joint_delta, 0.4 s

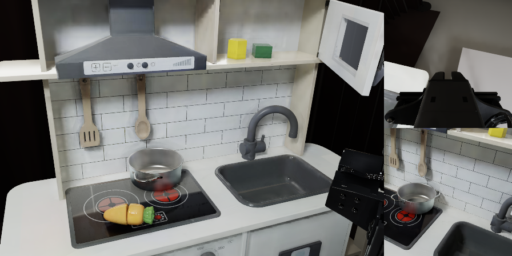R joints -55 -25 1 -21 66 23, 118 -258 258, 15 -78 -61, -98 -20 2, 8. Camera -201 334 410, 83 -40 -38, -42 -91 3

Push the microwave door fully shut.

R545475508585478405498
